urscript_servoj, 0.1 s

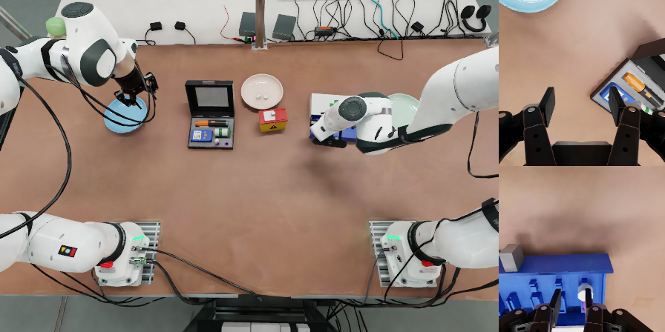R joints 10 20 18 -136 -69 161 -80, 463 -262 54, 33 -5 -94, 16 99 1, 30. L joints -13 -3 2 -133 0 130 -49, 489 426 231, 0 0 -100, 61 -79 0, 61. Camera -11 32 940, 33 2 -95, -1 -100 -3
servoj([0.1809, 0.3552, 0.3070, -2.3785, -1.2088, 2.8179, -1.3940]) # right
rq_move(167) # right
servoj([-0.2305, -0.0531, 0.0392, -2.3238, -0.0057, 2.2661, -0.8581]) # left
rq_move(80) # left

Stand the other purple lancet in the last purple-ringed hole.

servoj([0.1862, 0.4043, 0.3030, -2.3274, -1.2316, 2.8170, -1.4127]) # right
rq_move(166) # right
rq_move(81) # left
